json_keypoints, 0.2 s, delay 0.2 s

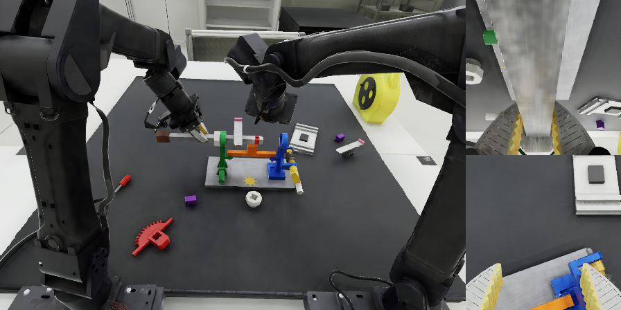R 381 -60 197, 67 -19 -72, -31 -95 -4, 46. L 361 110 138, 0 -54 -84, 100 1 0, 16. Camera -155 38 522, 76 -1 -65, 2 -100 4
{"right": {"points": [301.2, -37.6, 283.7, 391.8, -28.8, 198.8, 371.2, -91.1, 195.9]}, "left": {"points": [360.3, 174.6, 239.2, 378.8, 110.5, 137.9, 342.9, 110.2, 137.9]}}

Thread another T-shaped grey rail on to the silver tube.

{"right": {"points": [339.3, -87.8, 263.6, 428.5, -104.6, 178.3, 392.3, -160.2, 177.2]}, "left": {"points": [360.4, 174.6, 239.3, 371.0, 110.6, 137.9, 351.0, 110.4, 137.9]}}
